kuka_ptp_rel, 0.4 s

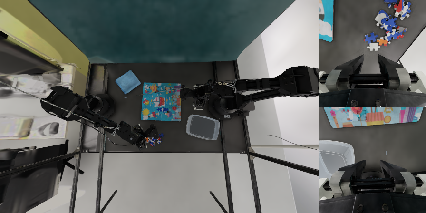R joints -4 -18 43 -1 66 0, 21 -230 125, 1 -2 -100, 100 -8 1, 34. L joints -33 16 17 0 57 -53, -212 130 52, -1 0 -100, -94 -34 1, 35. Camera -156 -10 807, 20 2 -98, 0 -100 -2

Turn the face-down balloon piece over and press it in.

R: GRIP(35.2)
L: PTP_REL {A1 -0.19, A2 1.61, A3 0.85, A4 0.00, A5 -2.58, A6 -0.22}
L: GRIP(35.0)
